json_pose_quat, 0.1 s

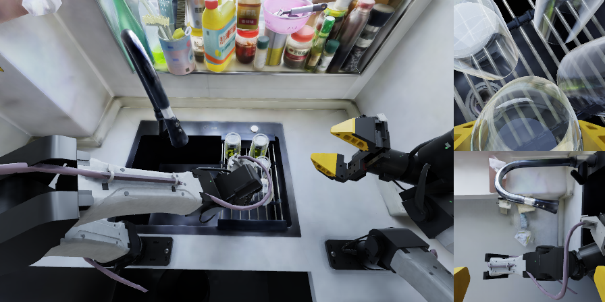R 189 -143 260, 33 94 0, 0 0 -100, 94. L 181 33 22, 44 -27 -86, -50 -86 1, 62. Camera -20 59 584, 51 1 -86, 2 -100 0
{"right": {"position": [0.189, -0.143, 0.260], "rotation": [0.696, -0.698, 0.121, -0.119], "gripper": 0.094}, "left": {"position": [0.181, 0.033, 0.022], "rotation": [0.076, 0.931, -0.249, 0.258], "gripper": 0.062}}

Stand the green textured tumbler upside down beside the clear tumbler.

{"right": {"rotation": [0.696, -0.698, 0.120, -0.119]}, "left": {"position": [0.180, 0.039, 0.012], "rotation": [0.063, 0.935, -0.252, 0.242], "gripper": 0.049}}
